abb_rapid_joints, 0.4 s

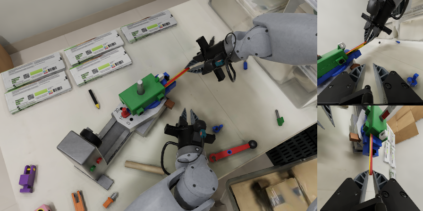R joints 11 -33 -55 -72 25 -36 14, 507 -288 110, 42 59 -69, 76 18 62, 8. L joints 60 -85 -2 -88 -36 21 55, 385 -215 85, 83 -44 -33, -53 -80 -28, 18. Camera 117 23 809, 41 -21 -89, -47 -89 0
T_ROB_R: MoveAbsJ [11.1,-32.8,-54.6,-71.9,24.7,-36.3,14.2], vmax, fine, tool0;
T_ROB_R: g_MoveTo 7.7;
T_ROB_L: MoveAbsJ [60.3,-85.1,-1.8,-88.3,-36.3,20.6,54.6], vmax, fine, tool0;
T_ROB_L: g_MoveTo 18.0;

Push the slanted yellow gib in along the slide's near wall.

T_ROB_R: MoveAbsJ [11.3,-32.6,-54.5,-72.6,24.5,-36.2,14.2], vmax, fine, tool0;
T_ROB_R: g_MoveTo 0.0;
T_ROB_L: g_MoveTo 18.7;
